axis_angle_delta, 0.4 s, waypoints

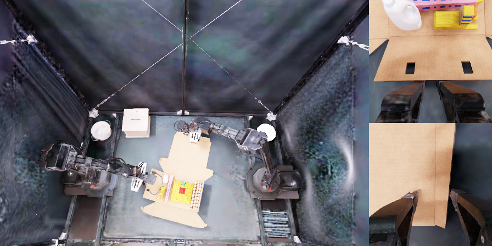R 258 -83 31, -1 1 -100, 98 -21 -1, 42. L -9 201 36, -6 -34 -94, -97 24 -2, 16. Camera -224 7 1250, 43 -1 -90, 1 -100 2

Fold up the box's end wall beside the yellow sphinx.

right position: -1.2 0.3 -0.3; rotation: -0.68 -0.59 -0.44 0.9; gripper: 4.2
left position: -1.4 -2.8 3.3; rotation: 0.92 0.40 0.01 1.7; gripper: 1.6
